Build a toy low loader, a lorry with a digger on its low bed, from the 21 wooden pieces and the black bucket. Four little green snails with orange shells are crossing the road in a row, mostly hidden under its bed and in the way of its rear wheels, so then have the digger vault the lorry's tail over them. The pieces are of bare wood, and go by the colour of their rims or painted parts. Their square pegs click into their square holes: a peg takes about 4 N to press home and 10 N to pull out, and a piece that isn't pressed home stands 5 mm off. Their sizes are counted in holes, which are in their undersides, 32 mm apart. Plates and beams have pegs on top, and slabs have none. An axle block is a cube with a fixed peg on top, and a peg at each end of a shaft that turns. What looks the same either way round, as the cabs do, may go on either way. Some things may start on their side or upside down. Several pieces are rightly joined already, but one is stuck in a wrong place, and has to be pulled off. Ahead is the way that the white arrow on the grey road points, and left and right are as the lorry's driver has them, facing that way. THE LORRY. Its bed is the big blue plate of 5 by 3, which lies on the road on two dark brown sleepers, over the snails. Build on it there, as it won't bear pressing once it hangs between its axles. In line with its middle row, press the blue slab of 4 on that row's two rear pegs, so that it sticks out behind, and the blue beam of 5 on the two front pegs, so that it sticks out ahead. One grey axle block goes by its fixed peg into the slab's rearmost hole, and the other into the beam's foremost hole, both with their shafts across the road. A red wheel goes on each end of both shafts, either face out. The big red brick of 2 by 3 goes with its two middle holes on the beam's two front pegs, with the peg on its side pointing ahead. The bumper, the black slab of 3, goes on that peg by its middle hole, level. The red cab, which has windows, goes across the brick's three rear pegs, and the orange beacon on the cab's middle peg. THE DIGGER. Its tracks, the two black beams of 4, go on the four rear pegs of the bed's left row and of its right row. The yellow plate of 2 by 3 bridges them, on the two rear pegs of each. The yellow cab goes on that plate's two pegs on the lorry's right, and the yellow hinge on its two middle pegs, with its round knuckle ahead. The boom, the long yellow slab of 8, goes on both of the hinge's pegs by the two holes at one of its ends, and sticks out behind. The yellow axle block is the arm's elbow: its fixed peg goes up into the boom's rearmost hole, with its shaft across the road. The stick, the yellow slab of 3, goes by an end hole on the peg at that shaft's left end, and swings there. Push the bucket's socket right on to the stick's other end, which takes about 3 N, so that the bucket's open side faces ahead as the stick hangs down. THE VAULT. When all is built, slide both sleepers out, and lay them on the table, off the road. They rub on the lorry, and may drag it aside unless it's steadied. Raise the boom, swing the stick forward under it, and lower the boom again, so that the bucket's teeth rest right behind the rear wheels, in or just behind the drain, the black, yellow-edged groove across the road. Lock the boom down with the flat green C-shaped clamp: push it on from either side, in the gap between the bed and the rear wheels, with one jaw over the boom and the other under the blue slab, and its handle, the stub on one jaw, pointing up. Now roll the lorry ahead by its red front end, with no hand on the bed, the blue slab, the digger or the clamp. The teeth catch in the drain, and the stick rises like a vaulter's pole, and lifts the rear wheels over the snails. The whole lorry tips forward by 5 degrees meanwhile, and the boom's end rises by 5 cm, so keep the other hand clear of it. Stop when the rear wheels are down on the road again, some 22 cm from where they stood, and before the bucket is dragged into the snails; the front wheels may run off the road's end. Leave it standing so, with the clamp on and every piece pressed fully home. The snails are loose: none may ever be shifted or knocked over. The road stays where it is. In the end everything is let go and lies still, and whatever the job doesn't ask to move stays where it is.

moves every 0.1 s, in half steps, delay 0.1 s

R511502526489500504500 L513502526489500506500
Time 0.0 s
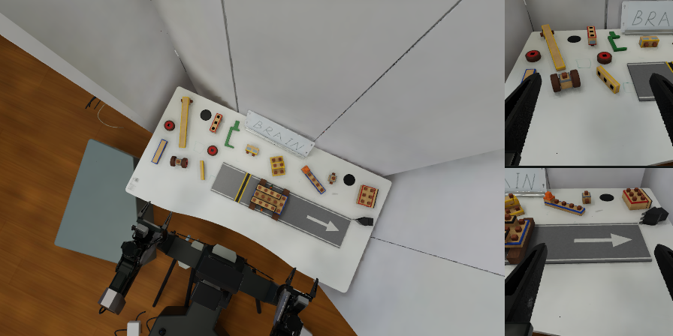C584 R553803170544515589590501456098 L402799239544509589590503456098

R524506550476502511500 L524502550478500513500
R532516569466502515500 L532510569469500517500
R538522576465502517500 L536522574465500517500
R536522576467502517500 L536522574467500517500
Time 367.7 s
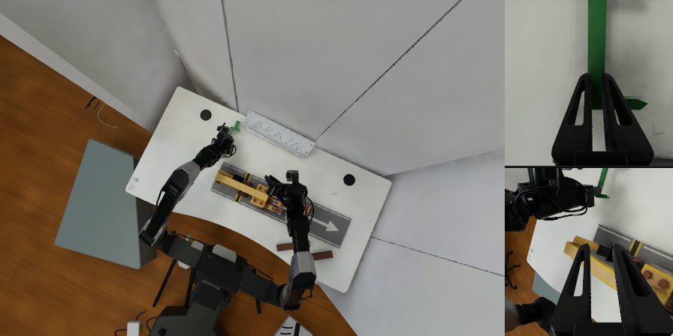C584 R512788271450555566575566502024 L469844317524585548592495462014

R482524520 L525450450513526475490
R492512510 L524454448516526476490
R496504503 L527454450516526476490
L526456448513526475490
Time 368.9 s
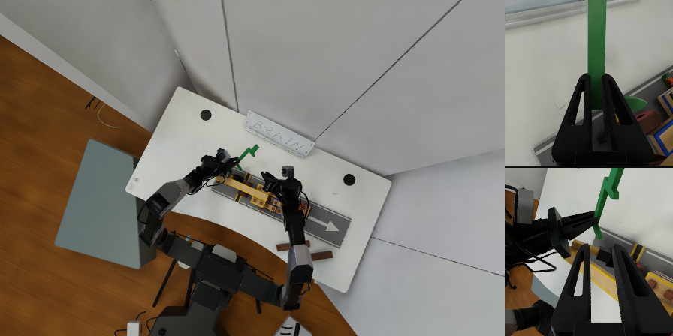C584 R510791274450556566575566502024 L484822289582545536550474418014

L514482467507516486490
L512486471506514489490
L514482471507516486490
L516484466507516486490
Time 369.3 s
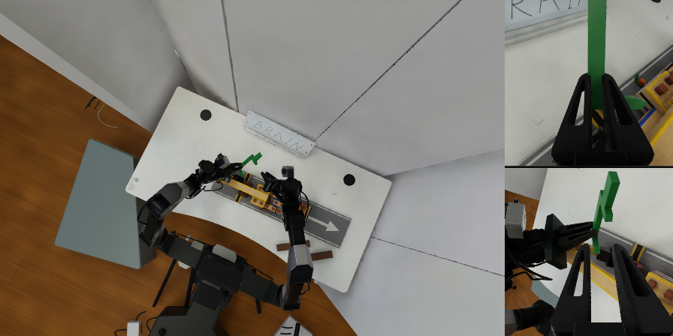C584 R510791274450556566575566502024 L487817283590533528537474411014

L508494478503510493490
L507498482501508496490
L507496484503508493490
L509494482503508493490
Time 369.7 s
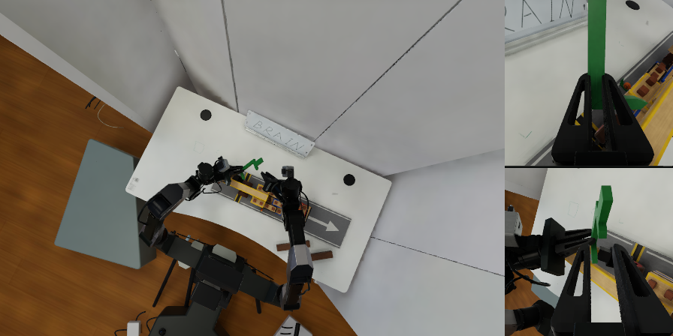C584 R510791274450556566575566502024 L489815280594527523530475408014

L509498482501508496490
L509496482501508496490
L507496484503506493490
L507496484503506493490
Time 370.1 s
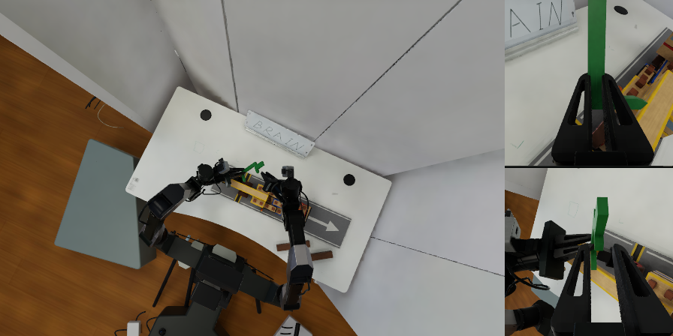C584 R510791274450556566575566502024 L490813278595522519525476406014

L506502489502506498490
L503504493
L501504496
L502504498
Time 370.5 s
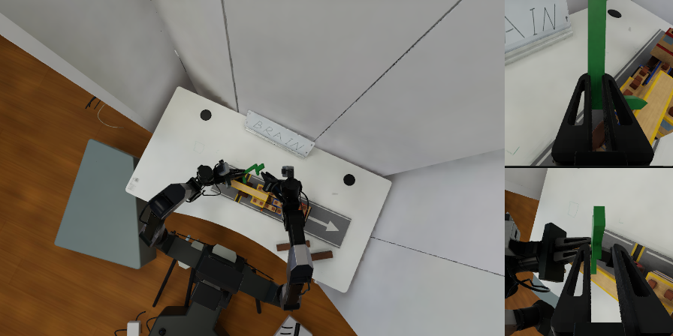C584 R510791274450556566575566502024 L491813276596521517522476405014

L502504498
L502504498
L501504496
L500504498
L502504498
L502504498
L500504498
L500504498
L502504498
L502504498
L500504498
L500504498
L502504498
L502504498
L500504498
L500504498
L500504498
L502504498
L502504498
L502504498
L500504498
L500504498
R492508512
R486514519498500498500
R482520520
R485524517
R489520515
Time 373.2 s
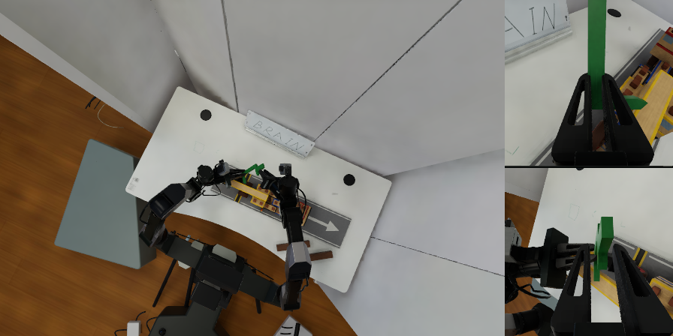C584 R507792277450556566576565502024 L491813276596521517522476405014

R491516514
R492514512
R492514512
R492516510
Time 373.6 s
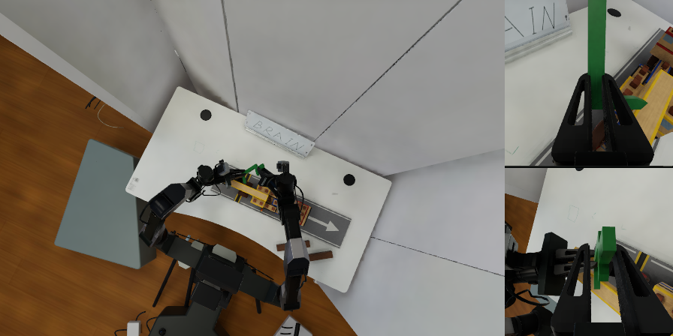C584 R506794279450556566576565502024 L491813276596521517522476405014

R491514508
R495510505498500500476
R498506502500500500476
R500502502500500500488
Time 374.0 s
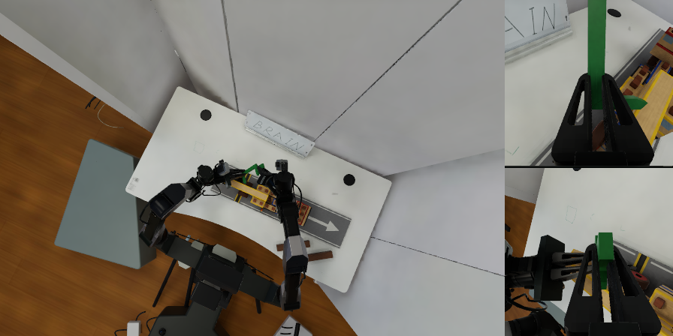C584 R505796280451557566576565500010 L491813276596521517522476405013

R498500500500500500491
R498500500500500500491
R498502500500500500491
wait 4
L502500498500500500514
L502500498500500500509
L473492495500500500507
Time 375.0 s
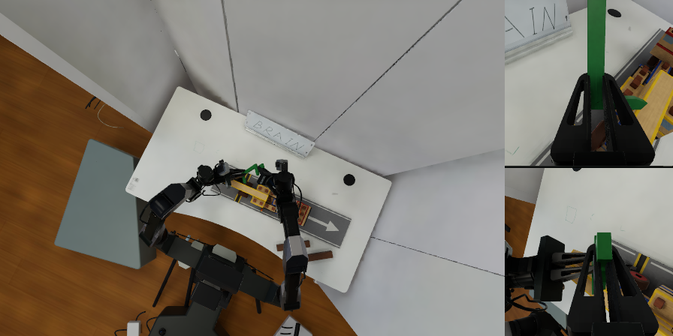C584 R505795280450557566576565501010 L491813276596521517522476405022

L440484498
R504500501 L449484500
R506508499504508489491 L449468510502492502500
R507514494505514476491 L441460512501490504500
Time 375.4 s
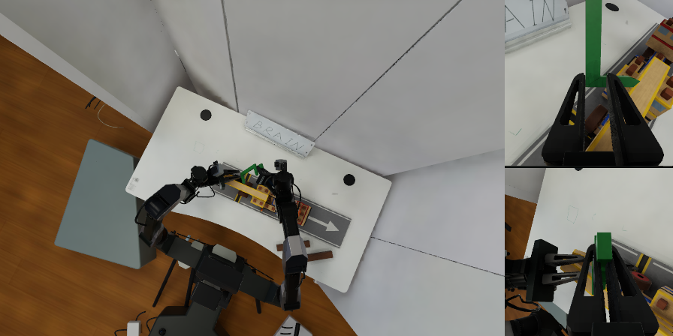C584 R506796281454557568578563499010 L483812274596523516522475406022

R498512490503508483491 L449464512500492502500
R494504491505510483491 L455454517502490502500
R503510493507516476491 L453454520501488506500
R498518488507516472491 L465462517502490502500
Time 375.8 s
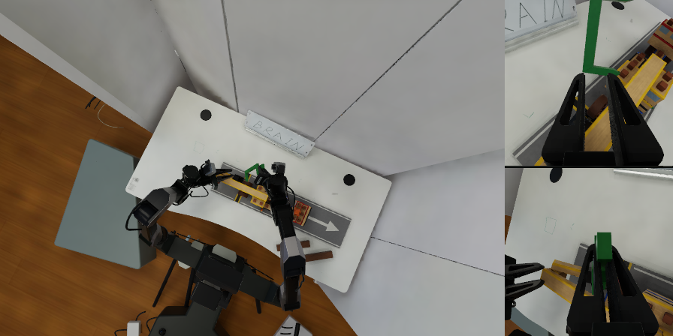C584 R507800281471561574586550492010 L474808276594529520528474408022

R498520488506516470491 L484466511505494497500
R500522490506518470491 L495486507
R498524490505518473491 L497496505
R498524488505518473491 L497496507
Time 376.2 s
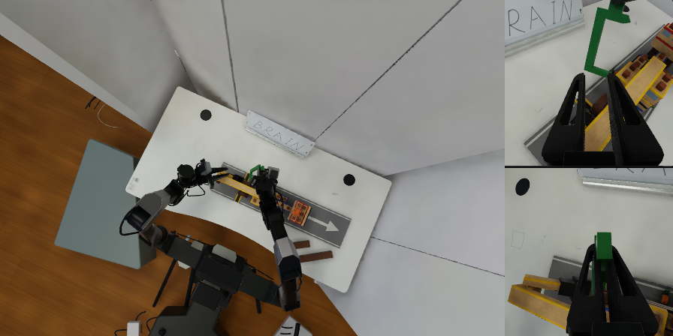C584 R507804279495561579593532481010 L472804277594527523529476408022

R498524490504518471491 L497496507
R498528490504518471491 L497496507
R496530493504516471491 L497496507
R498534490502516471491 L497496507
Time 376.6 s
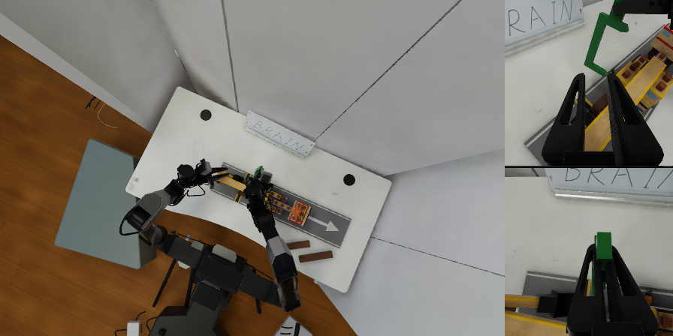C584 R508807278518556581594514469010 L472804277594527523529476408022

R498534490502518471491 L497496505
R496534491502512479491 L496498503
R490534492500504490491
R496528491
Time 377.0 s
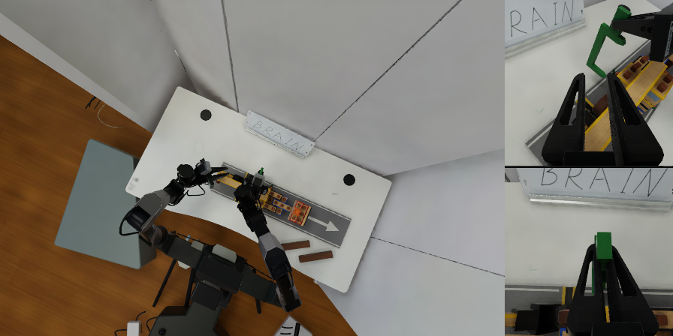C584 R508813276533550580592502460010 L472804277593527523530476408022

R498520490
R498516492499502496491
R498514492
R494516493
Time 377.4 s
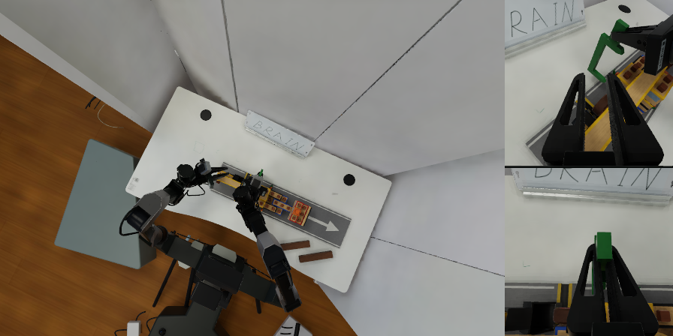C584 R507815275535550580591501459010 L472804277593527523530476408022

R497514495
R499508496
hold
hold
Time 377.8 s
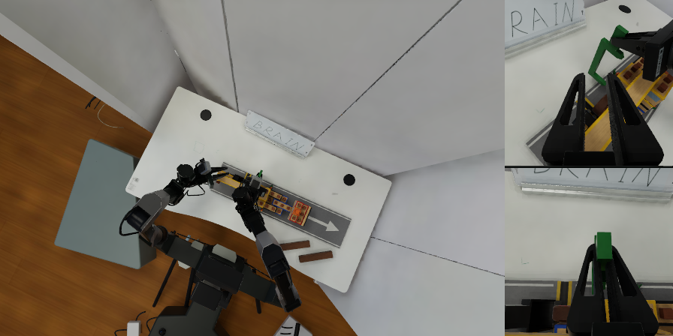C584 R507817275535550579591500460010 L472804277593527523530476408022

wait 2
R494498489
R487496478502502502491
R484496473
R486494472
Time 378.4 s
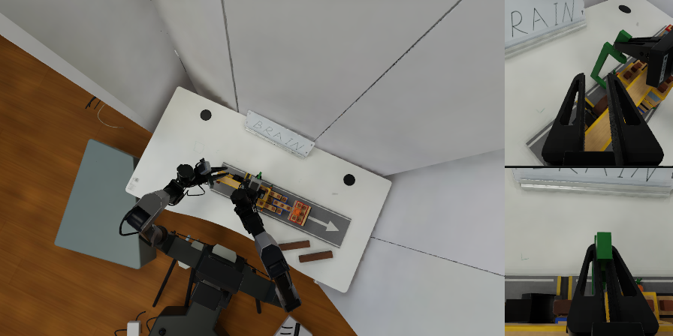C584 R505818271535550579591501459010 L472804277593527523530476408022

R491494475
R491494477
R492494481
R492494483
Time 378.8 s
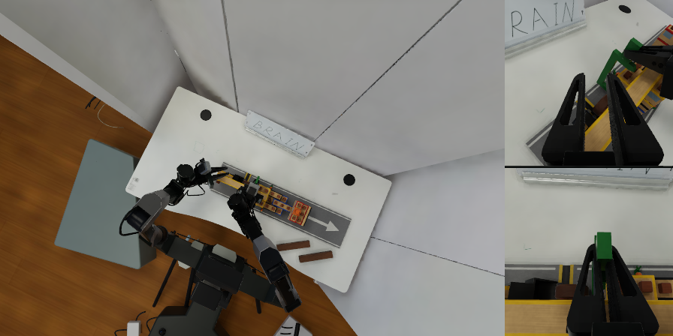C584 R503818267535550579591501459010 L472804277593527523530476408022

R493494485
R492494483
R492496481
R489496478
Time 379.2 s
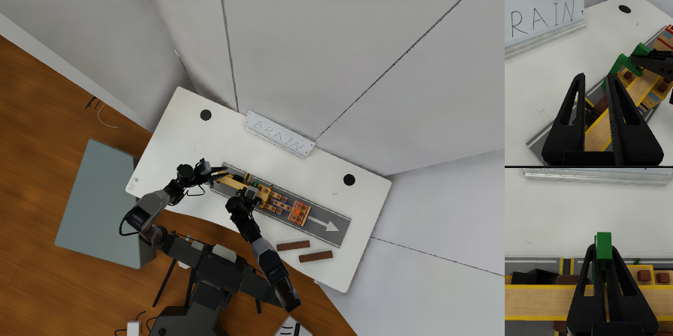C584 R502817264536550579591501459010 L472804277593527523530476408022

R491496477
R491498477
R494498483
R495498487
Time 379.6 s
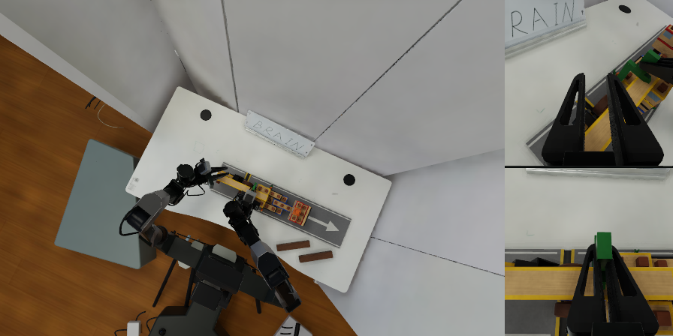C584 R500817260535550579591501459010 L472804277593527523530476408022

R495498487
R496498489
R496498489
R495498487
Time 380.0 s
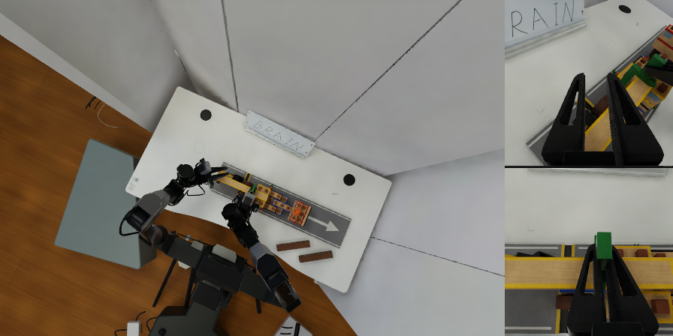C584 R499817258535550579591501459010 L472804277593527523530476408022

R496498491
R499498494
R500498498
hold
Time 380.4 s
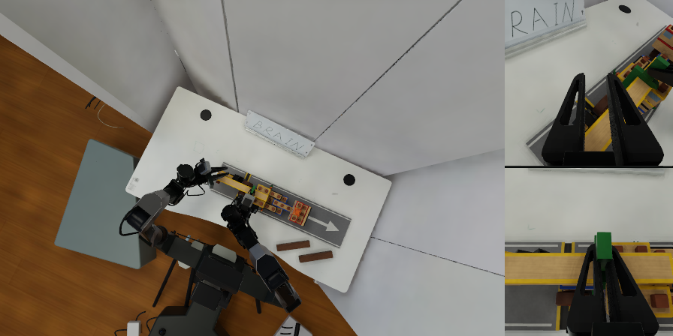C584 R499817257536549579591501458010 L472804277593527523530476408022

hold
hold
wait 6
R498500498498498500514 L487500505500498502500
R498500498500498500508 L472502512499494506500
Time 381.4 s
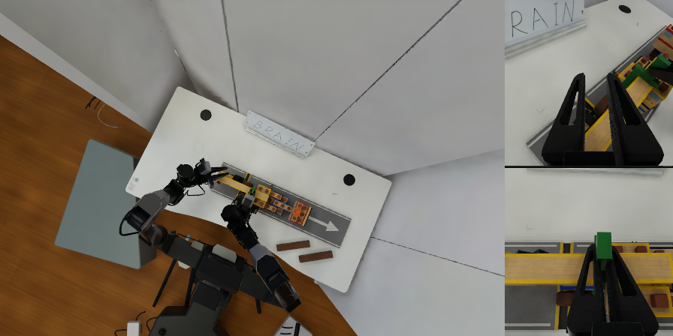C584 R499817256535550579591501459015 L471804278593528525531476408022

R493476487500500500506 L464500513498490509500
R491454477 L464498513497490507500
R513452463498500500500 L477494507
R540458457497500505500 L490498502
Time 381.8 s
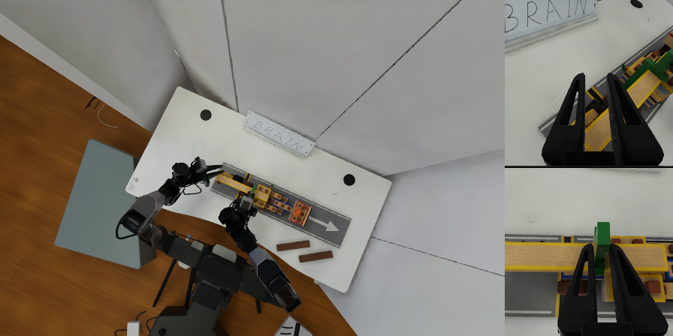C584 R497812252534551579592500460018 L465804280590531529537476410022

R546474464495502503500
R557486468495504503524
R564496464493502504524
R570504463492504502514
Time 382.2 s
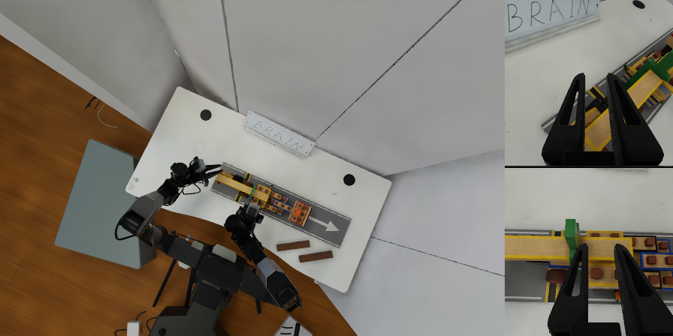C584 R506810244533556576592500460040 L465804280590531529537476410022

R568498464493504504500
R570498463493502504500
R569498466495502503500
R570498463495504503500
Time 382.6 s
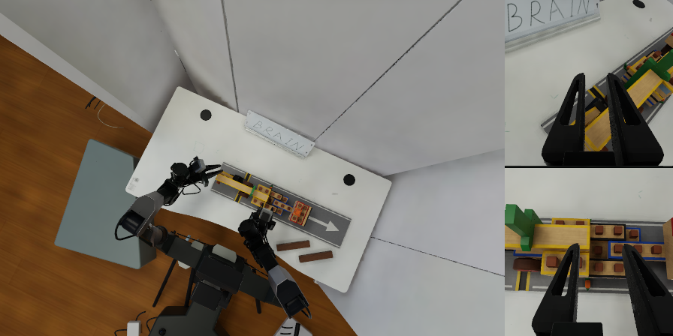C584 R519810237531561573592500460041 L465804280590532529537476410022

R570500461493504504500
R566500464493504504500
R568500462493504504500
R569502459493502504500
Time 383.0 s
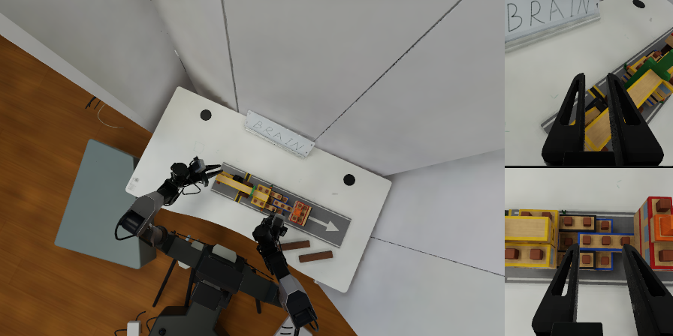C584 R529811231530566569592500460041 L465804280590532529537476410022

R559500468495504503500
R552498473496504503500
R546502476496502501500
R544504475496504501500
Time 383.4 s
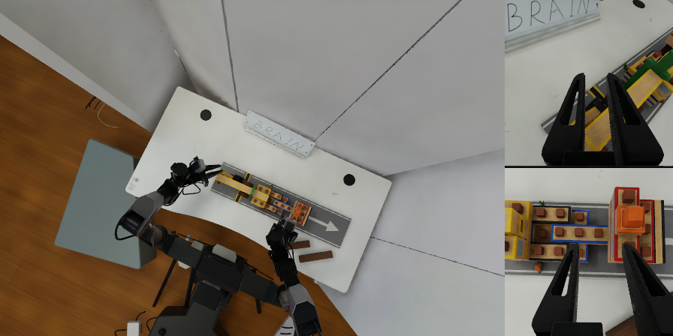C584 R538811225528569567592500461041 L465804280590532529537476410022

R533502481
R523508493498502500500
R518516500
R515520503
